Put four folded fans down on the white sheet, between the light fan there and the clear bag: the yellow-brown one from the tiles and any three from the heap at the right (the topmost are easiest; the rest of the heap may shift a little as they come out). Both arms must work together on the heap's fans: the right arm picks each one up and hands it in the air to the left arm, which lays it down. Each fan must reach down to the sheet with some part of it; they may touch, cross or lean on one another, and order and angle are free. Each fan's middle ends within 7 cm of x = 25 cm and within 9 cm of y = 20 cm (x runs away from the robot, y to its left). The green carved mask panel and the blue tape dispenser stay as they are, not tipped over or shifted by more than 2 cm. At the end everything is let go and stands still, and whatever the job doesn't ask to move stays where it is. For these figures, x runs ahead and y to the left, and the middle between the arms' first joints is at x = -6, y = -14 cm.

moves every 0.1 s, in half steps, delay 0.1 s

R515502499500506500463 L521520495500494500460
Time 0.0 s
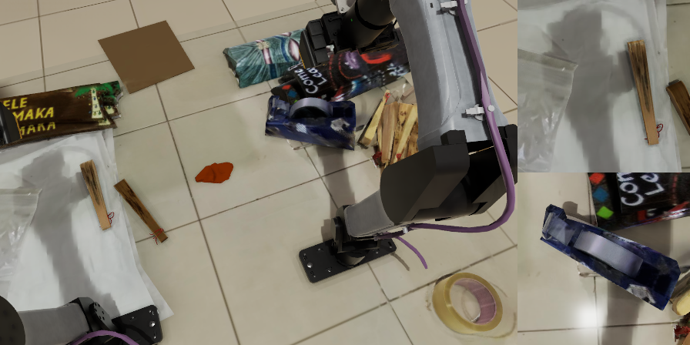C559 R532600370485589542594500533093 L392599322484589543595501532093

R530506499502514501463 L542540490500490500460
R539506498502518501481 L556548487502486501478
R544504495504522501500 L557538485509482504500
R546494496510522502500 L549532489514476508500
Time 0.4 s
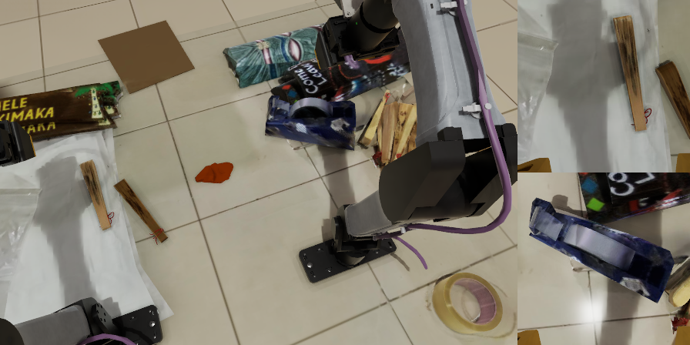C559 R536603370488591540596501528057 L400608320486591539594500533053

R544492495511522500500 L544534491513474505500
R544492497511522500500 L543536493513472505500
R545494500510524502500 L543540495513470505500
R548496499510524502500 L541540492513470505500
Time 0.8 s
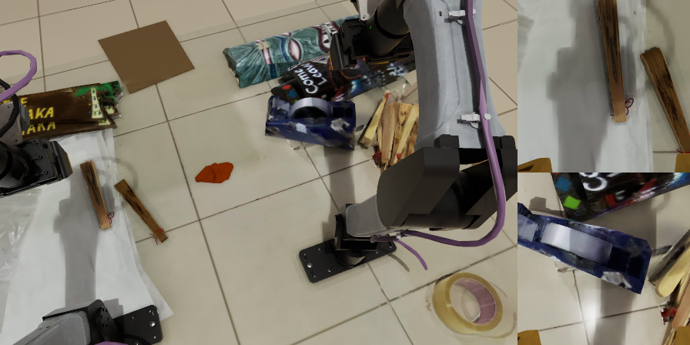C559 R543604370492590543598501518057 L411617317483591538592502538052

R548494499511526500500 L541538492513468505500
R546494498511524500500 L541538492514466503500
R543492499511524500500 L539538493514468503500
R548494499511524500500 L540540491514466503500
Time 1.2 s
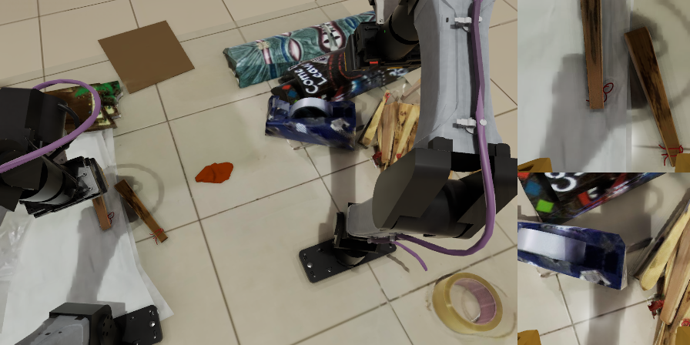C559 R550605369496590544600501506057 L421626315479591537590503544052

R548494499511524500500 L540540491514466503500
R548494499510524497500 L540540491514466503500
R545492500510524497500 L540544491514466503500
R545494500510524497500 L541548494512466502500
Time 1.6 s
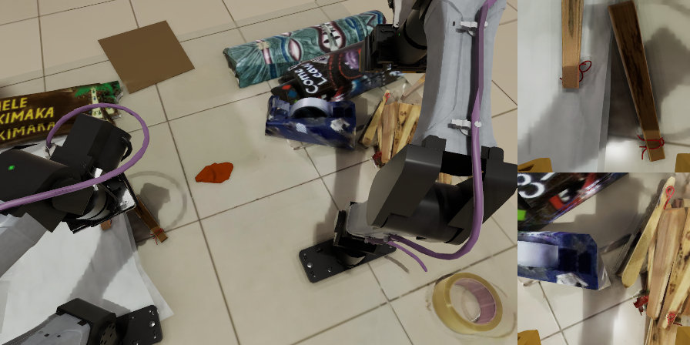C559 R557606369501589545600501495057 L431634312475590536585503552052

R548494499510526497500 L539548493511468504500
R537492499510520497500 L520532499511472504500
R530490499510518495500 L513526501512478502500
R529490498510516495500 L508522501509482504500
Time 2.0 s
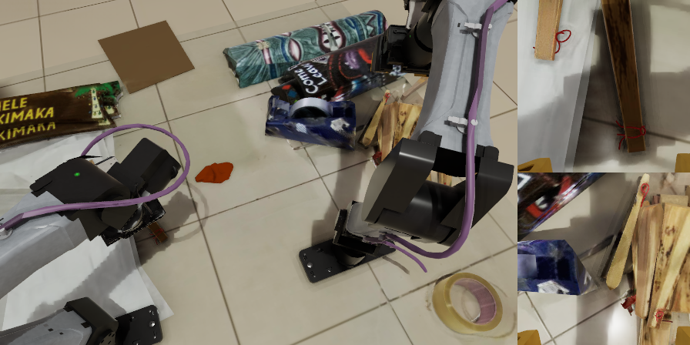C559 R563607369505589546599501486057 L439642311471589535580503560052

R529490498508516497500 L510526497507488505500
R527488497508514497500 L507524498506490507500
R523490500508512497500 L503520499506490507500
R522490500508512497500 L502514501506492507500
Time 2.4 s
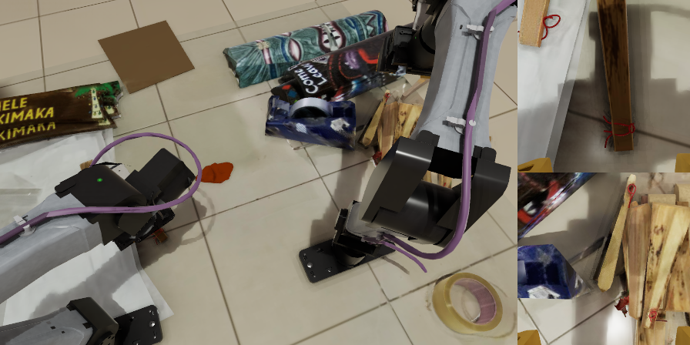C559 R566608368508588546598501481057 L442646310470589535577501563052

R519490501508512497500 L500514500504494506500
R518492498508510497500 L499514497504494506500
R520492499506510496500 L497514497503496508500
R518492498506510496500 L497512497503496508500
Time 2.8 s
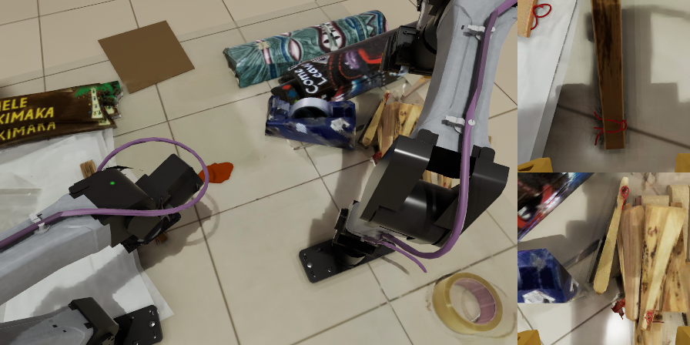C559 R567608368509588546598501479057 L444649310470589536576499565052

R515490499508508497500 L494506498503496508500
R513488501508508497500 L490502498503496508500
R511490500506508496500 L487500499503498510500
R509488499506506496500 L485500499503498510500
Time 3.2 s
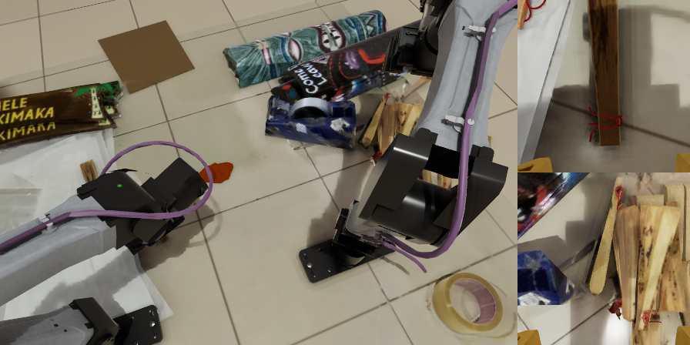C559 R568608368510588546597501477057 L445650310471589536575498566052

R509488499506506496500 L485500499501498509500
R506488500506506496500 L486500497501498509500
R506488500506506496500 L486500497501498509500
R506488500506506496500 L486500497501498509500
R506488500506506496500 L486500497501498509500
R506488500508506497500 L486500497500498511500
R506488500507504498500 L486500497501500509500
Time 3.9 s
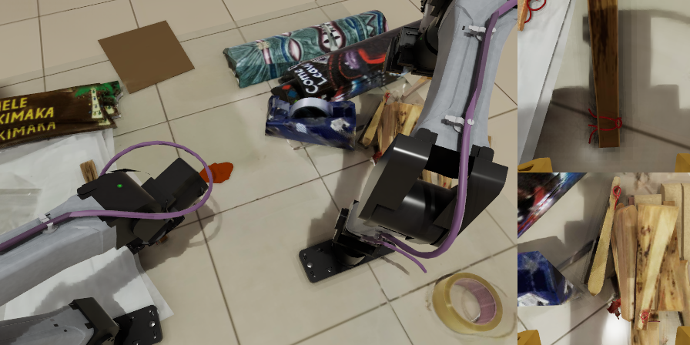C559 R569608368511588546597501476057 L445650311470588537575498566052

R506488500507504498500 L489500496499500508500
R504488500505504498500 L491498496500500506500
R504488500505504498500 L493498497
R504488500505504498500 L493498495
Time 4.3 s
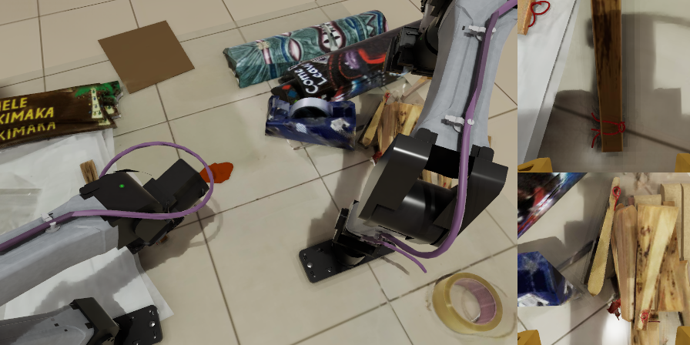C559 R569608368511588546597501476057 L444650311468587537575499566052

R504488500507504498500 L493498495
R504488500507504498500 L493498495
R504488500505504498500 L491498495
R504488500505504498500 L491498495
R504488500505504498500 L491498495
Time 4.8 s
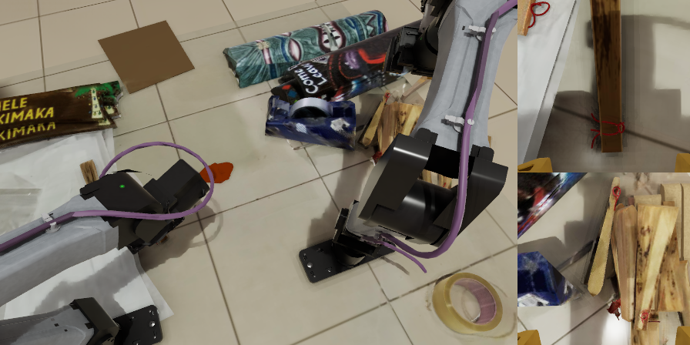C559 R569608368511588546597501476057 L444650311468587537575499566052

R504488500505504498500 L493498495
R504488500505504498500 L493498495
R504488500505504498500 L493498495
R504490500505502498500 L493498495
R504492501505502498500 L493498495
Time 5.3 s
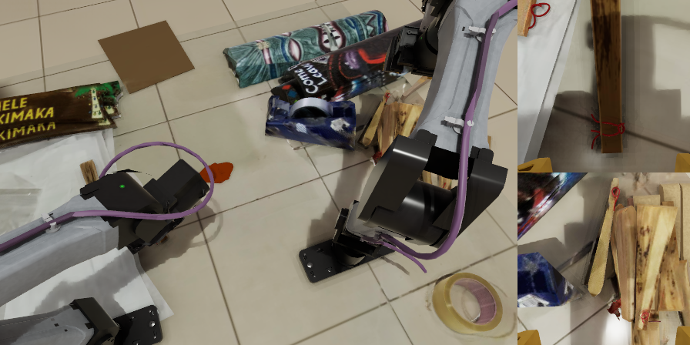C559 R569608368511588547597501475057 L444650311468587537575499566052

R504494501 L493500495
R504496501 L493500495
R504496501 L495500496
R504498501 L495500496
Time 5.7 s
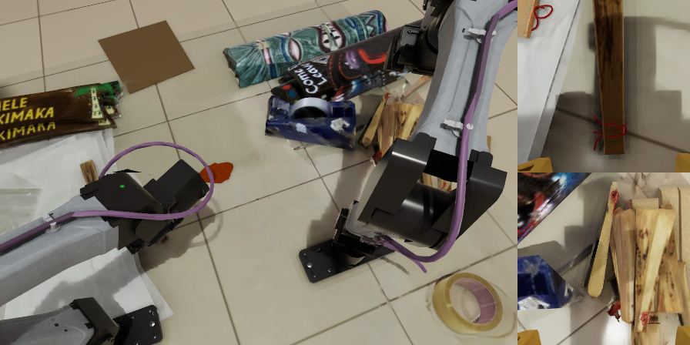C559 R569607368512587548597501475057 L444650311467587537575500566052

L497500497
R509520521496504500479 L493514502
R517540541491510501479 L490528509
R519554552486512503490 L490534515
R522570562483512504500 L495538524
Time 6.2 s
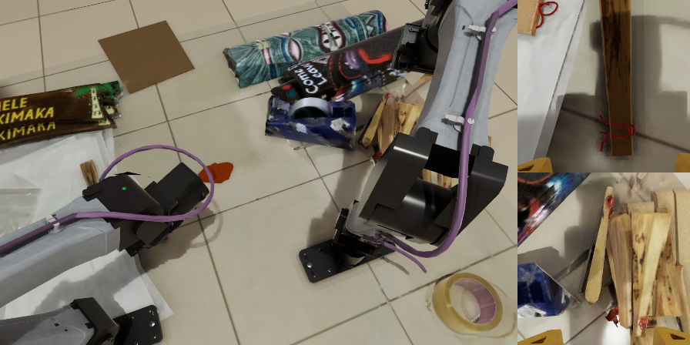C559 R571608371514587547596500472036 L443652310466587536575502566052

R518572567483512506500 L497538531503500497500
R513566561483512504500 L499536532
R515566563483512504500 L501540530504502495500
R516562566485512505500 L505540527504502495500
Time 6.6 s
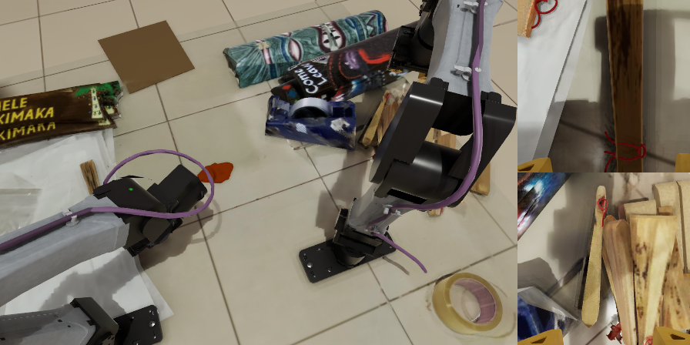C559 R574619379513592537594501465036 L441658312464587534574504568052

R516552564488512504500 L505540526504502495500
R516554566488512504500 L507540522504502495500
R513554563486510503500 L507538522507502494500
R512554558485508505500 L506534519507502494500
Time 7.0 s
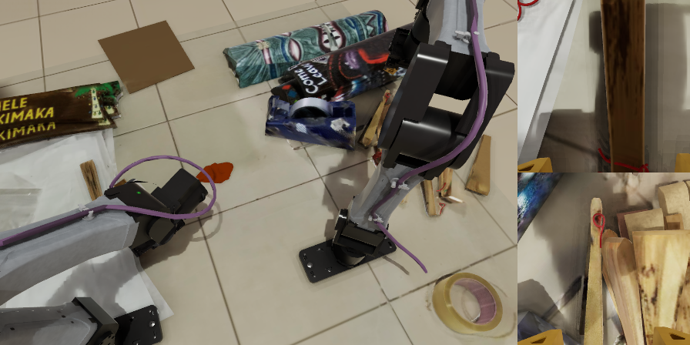C559 R577628388512595529591501459036 L440665313464587534574505568052

R506542541488506504500 L506522517505502493500
R504538529488502504500 L506516517505502493500
R502532524488500504500 L507514515504502495500
R502536524487500506500 L504518512
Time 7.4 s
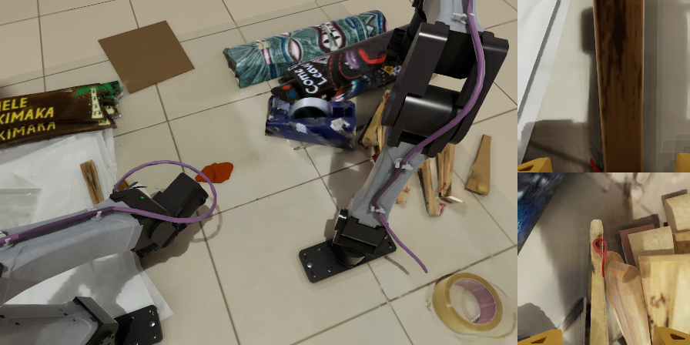C559 R579634395511596524590501456036 L441668314465587535574503568052

R500540517485500505500 L503518510
R498538510483500506500 L503514510
R497532507485498505500 L505510510
R496530505485498505500 L505510510
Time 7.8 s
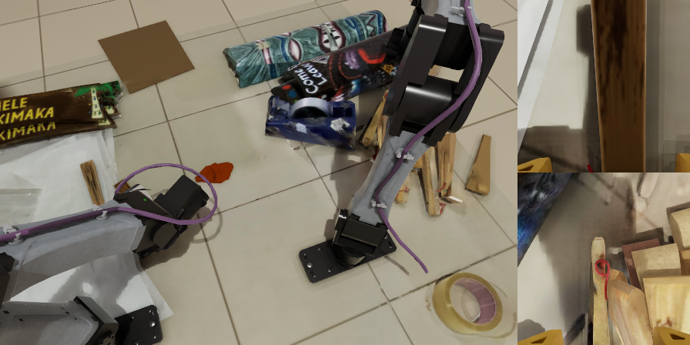C559 R581638399511597522589501455036 L441670314465587535574503568052

R494532498483498506500 L503510510
R494532498482498508500 L501512509
R493530495482498508500 L502510507
R491528490483498506500 L502508507
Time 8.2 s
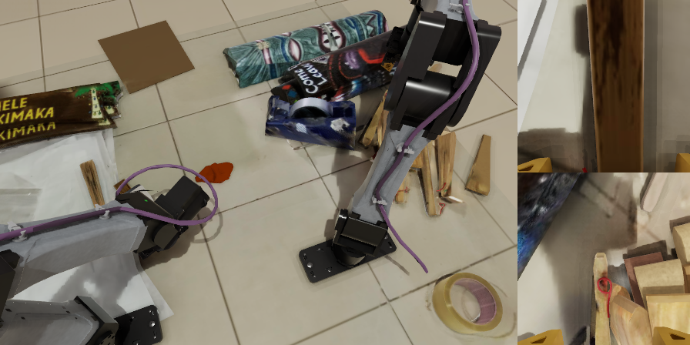C559 R582639402510597522589500455036 L441671314465587535574502568052

R487524484483498506500 L502506507
R487522482485498507500 L502506507
R487522482485498507500 L502506507
R487522482485498507500 L502506507
R487522484485498507500 L502506507
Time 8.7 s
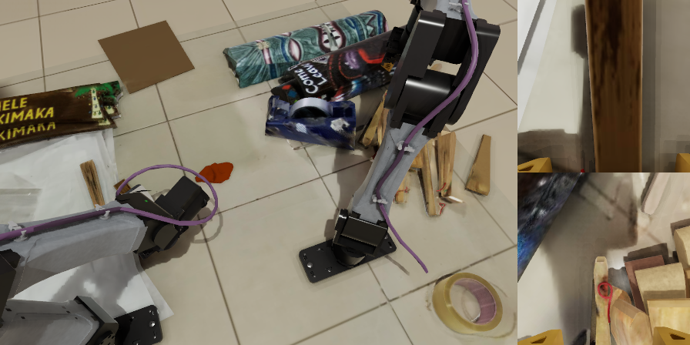C559 R582640402510597521589500455036 L441671315465587536574502567052

R487522484485498507500 L500506504
R487520484485498507500 L500506500
R487522484485498507500 L501506498
R487522484485498507500 L501506496
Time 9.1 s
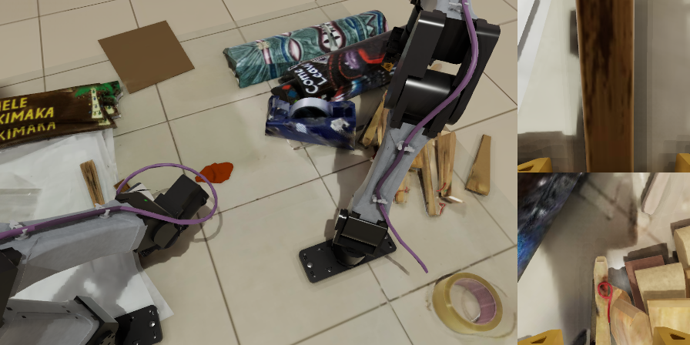C559 R582640402510597521589500455036 L441672316465586537574501567052

R487522484485498507500 L500506496
R487522484485498507500 L500506496
R487522482485498507500 L500506496
R487522484485498507500 L500506496
R487522484485498507500 L500506494
R485522484485498507500 L500506494
R487522484485498507500 L500506496
R487522482485498507500 L500506496
R487522482485498507500 L500506496
R487522484485498507500 L500506494
R485522484485498507500 L500506494
R487522484485498507500 L500506496
R487522484485498507500 L500506496
R487522482485498507500 L500506496
R487522484485498507500 L500506496
R486544491472498513500 L500500494496500499460
R488566498459498519500 L500494494496500499460
R487590499454498521500 L500494494496500499467
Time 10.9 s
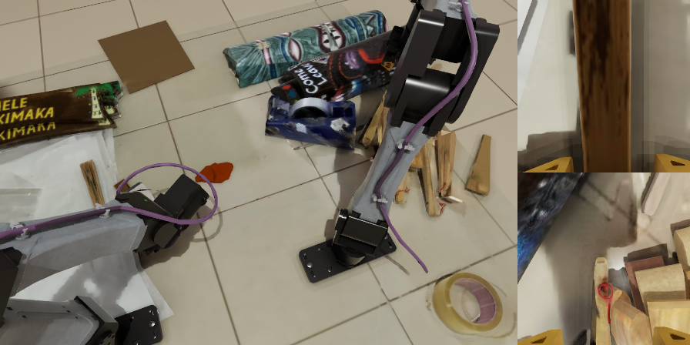C559 R583641404510598519589500455036 L441672316466586537574501567026

R483598483453498523500 L500494494496500499480
R477584470457498522500 L500494494496500499480
R476560474467498520500 L500494494496500499480
R475550476475498516500 L500494496
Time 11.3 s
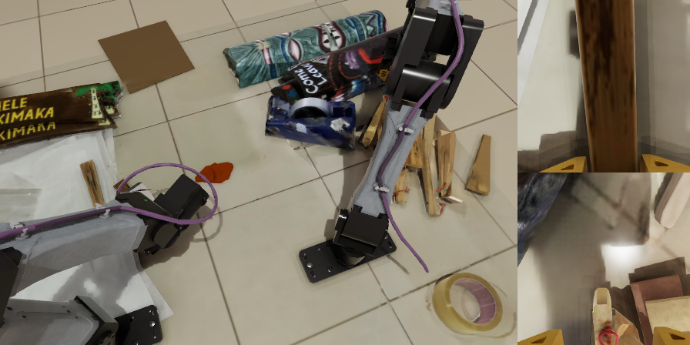C559 R584653407504600505589498455036 L441672316466586537574501567020

R476548474478498513500 L500494496
R476546472480498514500 L501494496
R476550472481498512500 L503494497
R476556472481498512500 L504494500
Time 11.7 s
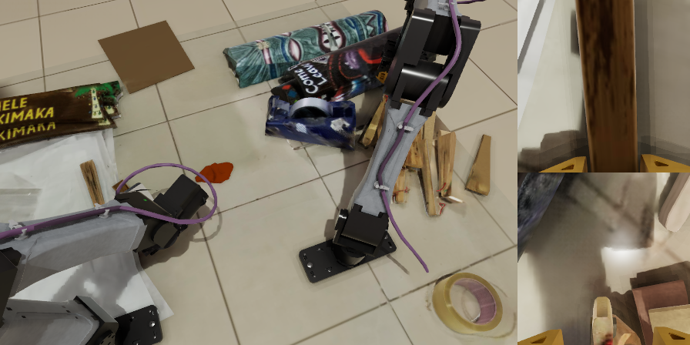C559 R584655406503600502589498455036 L440672315465586536574502567020

R477558476482498513500 L504494500
R479556481485498511500 L506494500
R480552484485498511500 L506494500
R479548483485498511500 L506494500
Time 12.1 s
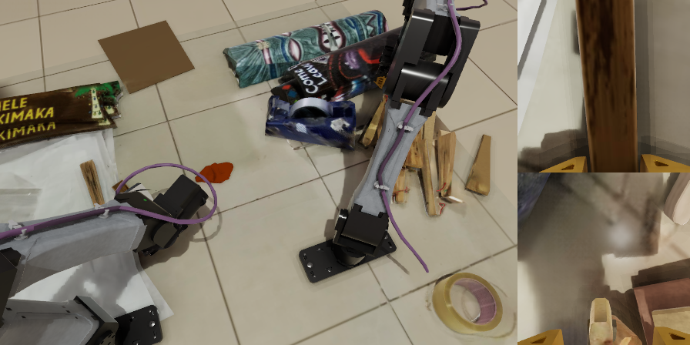C559 R583658405503600500589498455036 L440671315465586536574502567020

R479542481485498511500 L506494500
R479538481485498511500 L506494500
R479538481485498511500 L506494502
R477538481485498511500 L507496503
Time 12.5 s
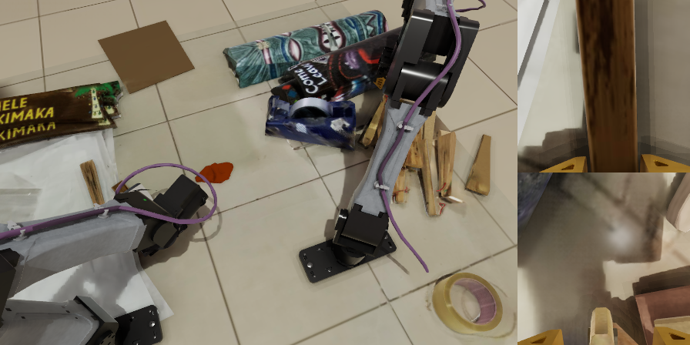C559 R583659406503600500589498455036 L440671315465587535574503567020

R477538481485498511500 L507496505
R477538481485498511500 L504498506
R480538480485498511500 L504498506
R480538480485498511500 L504498506
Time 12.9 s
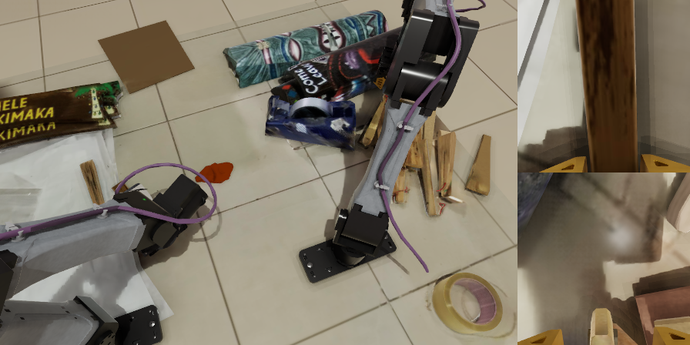C559 R583659406503600500589498455036 L440671315465587535574503567020

R480532480488498510500 L504498506
R481524482490498509500 L504498506
R482520485490498509500 L504498506
R485516490493498508500 L504498506
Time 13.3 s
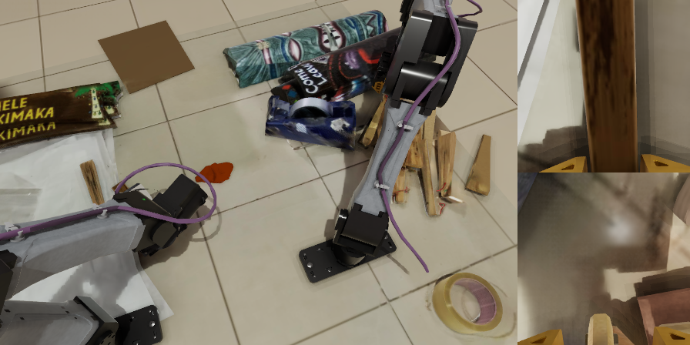C559 R583662404501600497589498455036 L440671315465587535574503567020

R485514490493498508500 L505498504
R485514490493498508500 L505498504
R485514490493498508500 L505498504
R485514490493498508500 L505498504
R485514490493498508500 L505498504
R487514489493498508500 L503498503
R489512489493500506500 L503498503
R493508489494500504500
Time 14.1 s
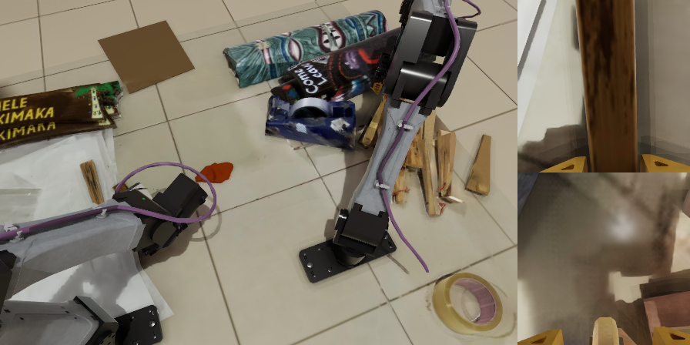C559 R582663404500600497589499455036 L441671315466587535574502567020

R493504489494500504500
R495504490495500502500
R493504489495498502500
R493504489495498502500
R493504485495500502464
R491504478495500502464
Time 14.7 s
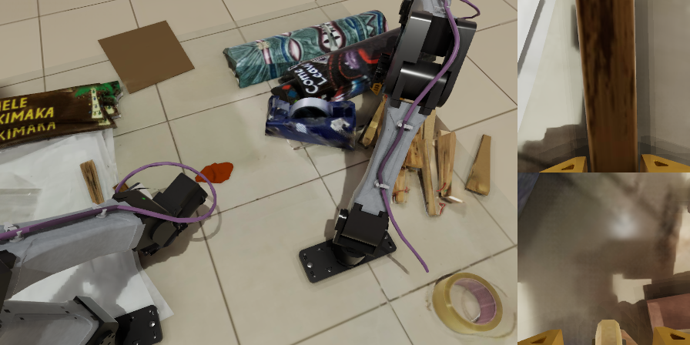C559 R582663404499600497589500455025 L441671315466587535574502567020

R491502479495500502486
R492500482495500502489
R494500487496500500489
R496500488496500500489
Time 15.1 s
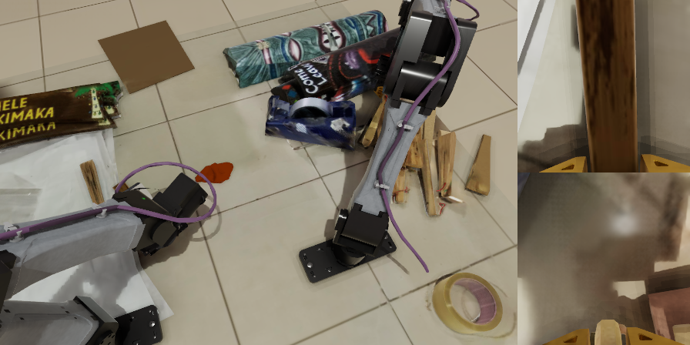C559 R581664403498600496589500455012 L441671315466587535574502567020

R496500488
R496500488
R496500488
R496500488
R496500488
R496500488
R497474484498498499490 L497488501
R498446482503496499490 L497476501
R501418479505494498490 L498466499
R502390477508494495490 L493466491
R503370482511492493490 L487470484493500506490
R496360481515492493490 L484470481491500507490
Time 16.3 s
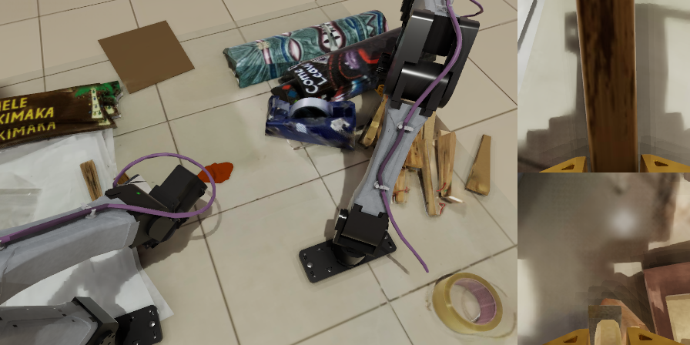C559 R581659401498600495590500456012 L443665318469587539574496567020

R488362476515492493490 L484468481491500507490
R479368464513494494490 L484464481491502507490
R483396472510494495490 L484476481491502507490
R467412468510498497490 L476478478490504509490
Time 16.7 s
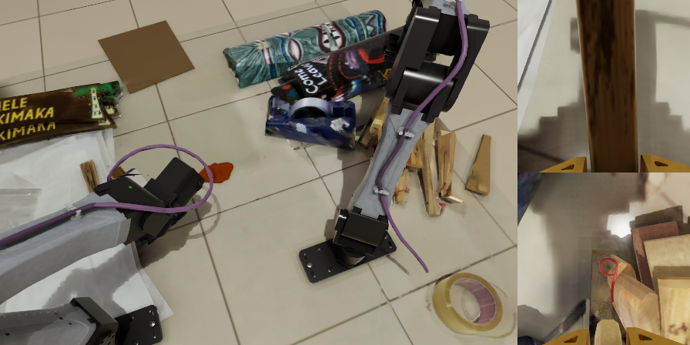C559 R580643399500600502590500457012 L443659318470586540574495567020

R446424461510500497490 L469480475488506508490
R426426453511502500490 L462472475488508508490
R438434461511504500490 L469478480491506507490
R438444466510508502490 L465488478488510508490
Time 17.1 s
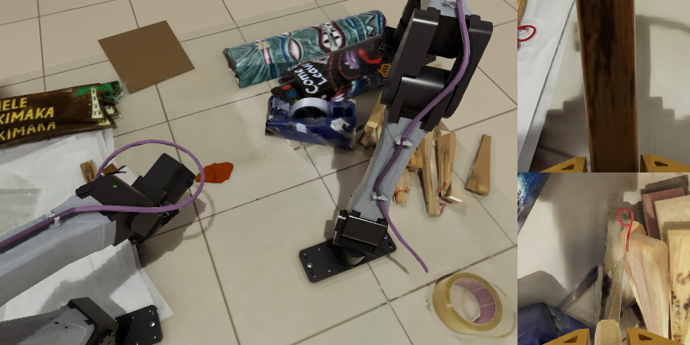C559 R573635394501600505591501458012 L440655317469586541575495566012

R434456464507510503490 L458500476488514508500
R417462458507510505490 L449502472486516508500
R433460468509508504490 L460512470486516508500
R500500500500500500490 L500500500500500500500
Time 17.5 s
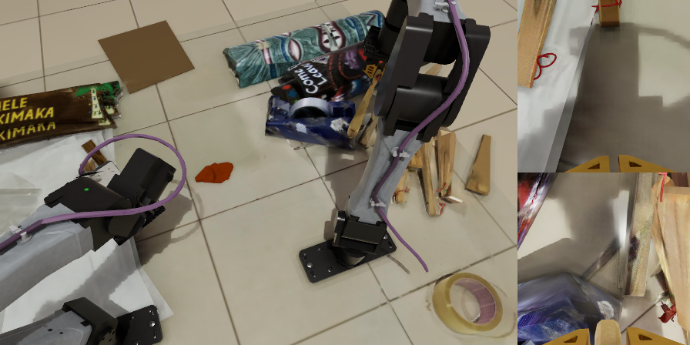C559 R562632389500600505590502456012 L435650317470585544576493565000

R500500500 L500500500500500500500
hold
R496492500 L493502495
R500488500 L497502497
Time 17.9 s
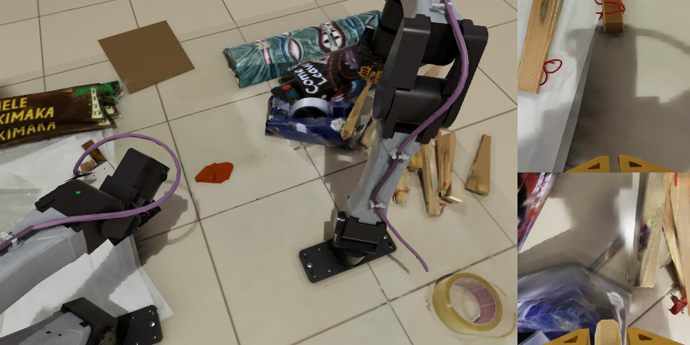C559 R561633388499600504589502455012 L434649317470584545576493564000

R500488500 L497504497
R500488500 L497504497
R500488500 L497504497
R472482489504502500490 L486508514495500502540
R443474481506504502490 L473512532492498503540
R440472477506504502490 L473512537493500502529
R433464473508508501490 L481516544491504501505
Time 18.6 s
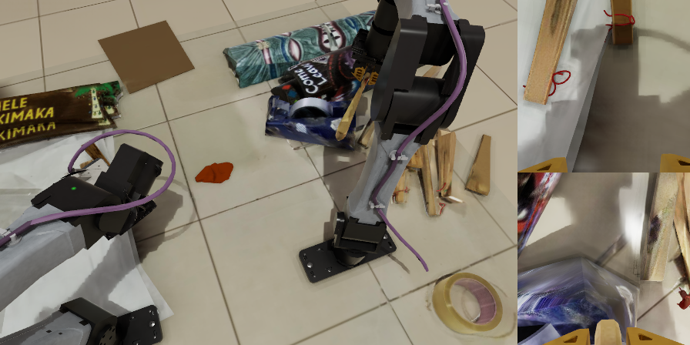C559 R556633388499600503590502456012 L430649319467584543574494567040

R431464468507514503490 L484518547492508499500
R422466462507514505490 L482518553492508499500
R419470461504516506490 L481520557492508499500
R417476460504516506490 L482518559492508499500
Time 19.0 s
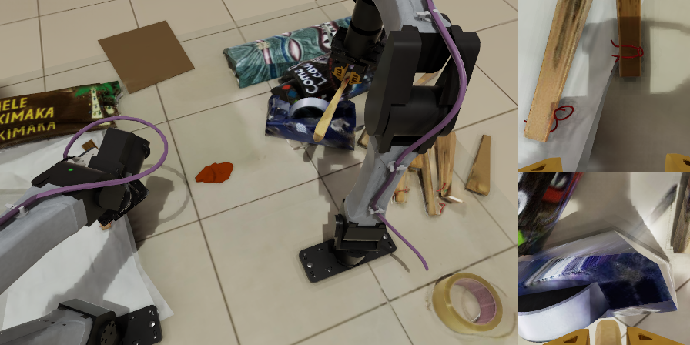C559 R544629384499600507589504454012 L425651325465585539572497569043

R419480461502518507490 L482520559492508499500
R417486460499518508490 L481522557493508497500
R418488463499518508490 L479526554493508497500
R421490461499518508490 L479528554493508497500
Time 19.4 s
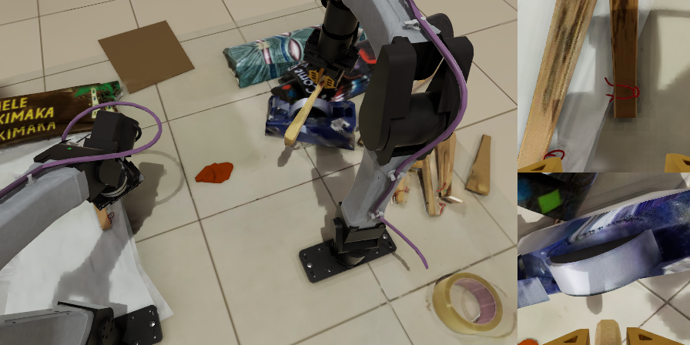C559 R530628380497600507587506451012 L421653333464586536572500570043

R419490461499518508490 L483538549494508498500
R418490463500520511490 L485548546494506498500
R419490465500520511490 L487554540494506498500
R418490467500520511490 L492558533497506497500
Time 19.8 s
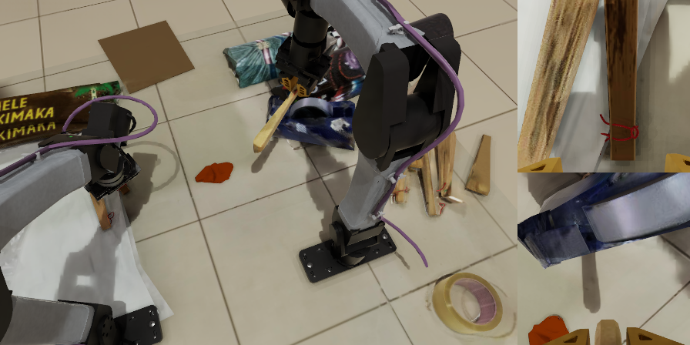C559 R516629375495600505585507447012 L417657339463587534572503570043

R417490471502518511490 L496556526500506496500
R421490477502518511490 L499556521500506496500
R443490487505516510490 L499552508497506497500
R448492495505516510490 L499554497493506495500
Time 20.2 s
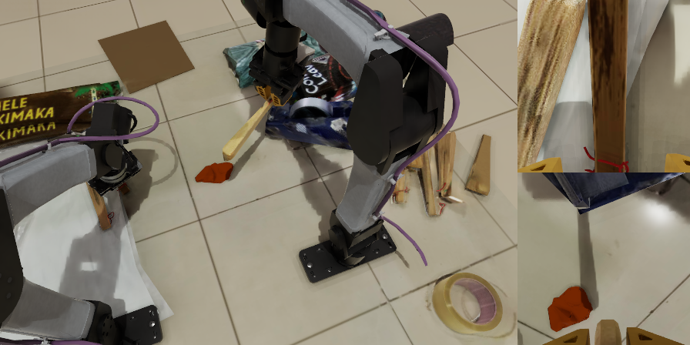C559 R504629369493600503582508443012 L416662344463586536572502570043

R451492499505514510490 L500550494493506495500
R451492501505510510490 L501550492493506495500
R454494502505508508490 L502550490491506496500
R459494506505508508490 L502548488491504496500
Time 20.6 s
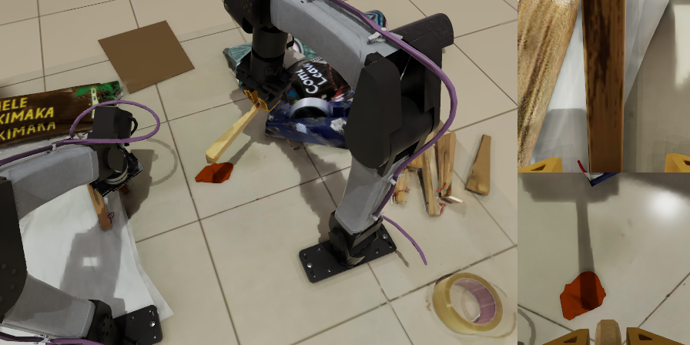C559 R499629366492600504579509440012 L415664345464586537572501569043

R462494509505508508490 L502544488491504496500
R463492512505506508490 L501542487491504496500
R463490512505506508490 L501542485491504496500
R464490510507506509490 L501544485491504496500
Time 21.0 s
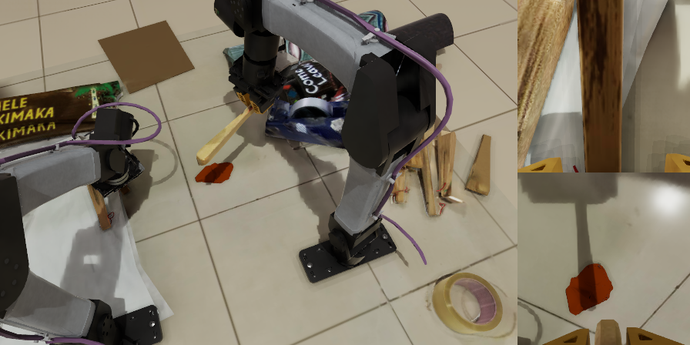C559 R495629365492600503578509438012 L415666345464586537572500569043

R467492509507504509490 L502544484489504496500
R472492511505504508490 L500542483489504496500
R478492513505504508490 L500540483489504496500
R482492513505502508490 L502538484491504496500
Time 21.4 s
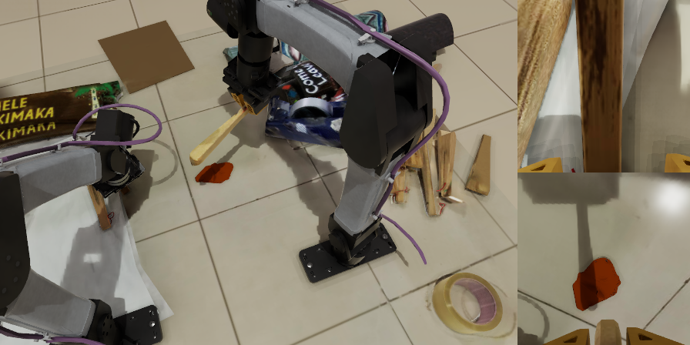C559 R493629365491599504577510437012 L415667346464586537572501569043

R482492514505502508490 L502538484489504496500
R482492513506502507490 L503538482489504496500
R482492513504502506490 L503538482489504496500
R482492513504502506490 L502536484489504496500
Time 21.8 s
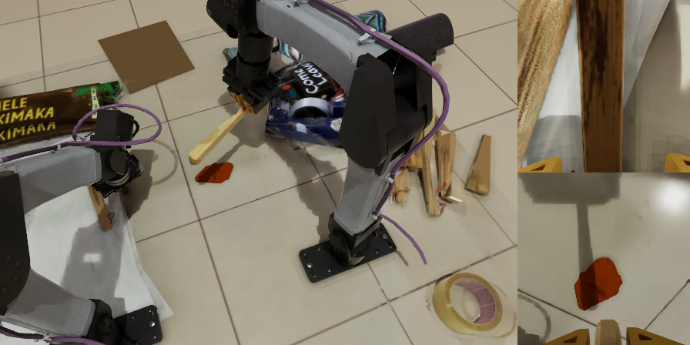C559 R493629365490599504576510436012 L415667346464586537572500569043

R482492513504500506490 L502536484489504496500
R485492511504500506490 L502536484489506496500
R485490511506500507490 L502536484489504496500
R485490511506500507490 L502536484489504496500
R485490511506500507490 L502536484489504496500
R485490511506500507490 L502536484491504496500
R485490511506500507490 L502536484491504496500
R486490510504500506490 L502536484491504496500
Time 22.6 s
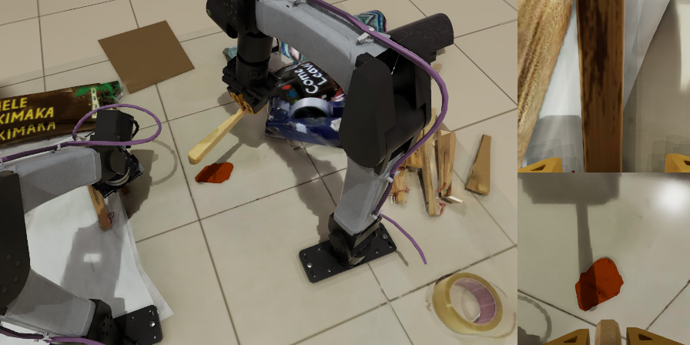C559 R492629365490599504576510436012 L415667346464586537572500569043

R488492508502500505490 L503536482489504496500
R492496503 L503536482489504496500
R495500502 L502532484491504496500
R495502502 L502524488493504497500
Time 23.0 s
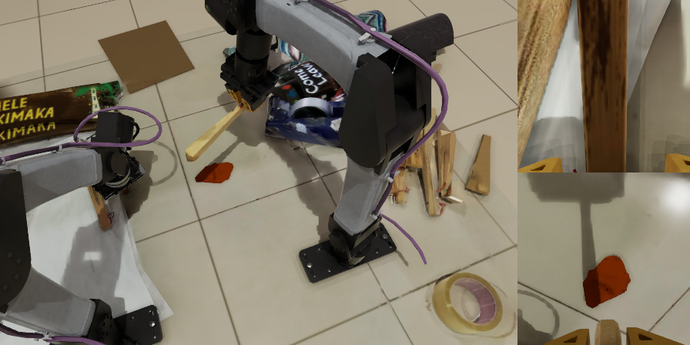C559 R491628366488599506576513437012 L415668345465586536572501569043

R497502503 L502524488493504497500
R497502503 L502522490493504497500
R497502503 L502522490493504497500
R497500503 L502522490493502497500
R497502501 L502522490493502497500
L502522490493502497500
L502522490494502498500
L502520490494502498500
L500526489494502498500
L499530487493502497500
L499530487493502497500
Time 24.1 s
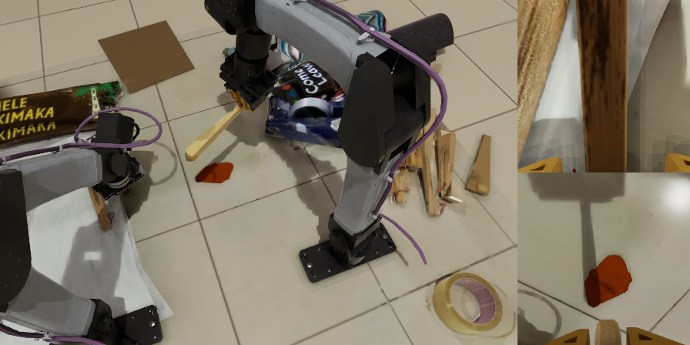C559 R491628366488599506576513437012 L415669345465586536573501569043

L501528487493502497500
L500524489494504498500
L502524490494504498500
L502522490493504497500
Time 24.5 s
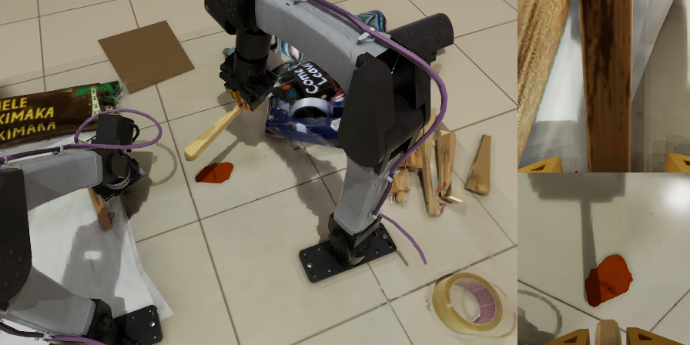C559 R491628366488599506576513436012 L415670345465586536573501569043

L502522490493502497500
L502522490493502497500
L502522490493502497500
L502520490494502498500
L502520490494502498500
L502518490494502498500
